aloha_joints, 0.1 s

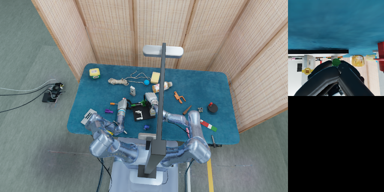R joints 63 -116 39 -69 -15 45 292, 452 52 62, -19 68 -71, 96 27 0, 15, tips -28 100 105, -50 113 131, -52 87 95, -55 85 65, -70 83 53. L joints -43 -109 -7 -75 33 73 3, 423 161 28, 30 -83 -46, 94 33 2, 16, tips 19 102 111, 43 111 135, 38 76 82, 48 74 63, 62 70 51. Camera -155 32 1297, 47 2 -88, 8 -100 2
[-0.743, -1.897, -0.126, -1.316, 0.569, 1.278, 0.057, 0.17, 0.019, 0.102, 0.111, 0.043, 0.111, 0.135, 0.038, 0.076, 0.082, 0.048, 0.074, 0.063, 0.062, 0.070, 0.051, 1.100, -2.019, 0.672, -1.205, -0.264, 0.782, 5.102, 0.16, -0.028, 0.100, 0.105, -0.050, 0.113, 0.131, -0.052, 0.087, 0.095, -0.055, 0.085, 0.065, -0.070, 0.083, 0.053]

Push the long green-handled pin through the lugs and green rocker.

[-0.745, -1.902, -0.131, -1.316, 0.563, 1.280, 0.061, 0.00, 0.019, 0.102, 0.111, 0.043, 0.111, 0.135, 0.038, 0.076, 0.082, 0.048, 0.074, 0.063, 0.062, 0.070, 0.051, 1.100, -2.019, 0.672, -1.205, -0.264, 0.782, 5.102, 0.00, -0.028, 0.100, 0.106, -0.050, 0.113, 0.131, -0.052, 0.087, 0.095, -0.055, 0.085, 0.065, -0.070, 0.083, 0.053]
